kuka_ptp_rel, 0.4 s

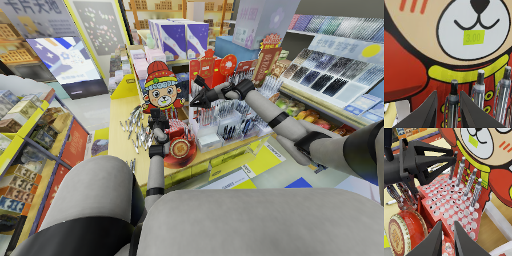R joints -34 25 -28 -102 16 36 -58, 579 46 332, 12 84 -53, 99 -15 -1, 10. L joints 20 1 3 -117 -3 2 -3, 606 219 252, 100 6 8, 6 -100 1, 20. Torso joints 709. Base. Camera 64 63 676, 71 -3 -71, -2 -100 2

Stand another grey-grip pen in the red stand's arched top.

R: GRIP(11.1)
L: PTP_REL {A1 0.98, A2 1.32, A3 1.74, A4 -13.83, A5 1.11, A6 15.95, A7 -0.98}
L: GRIP(21.0)
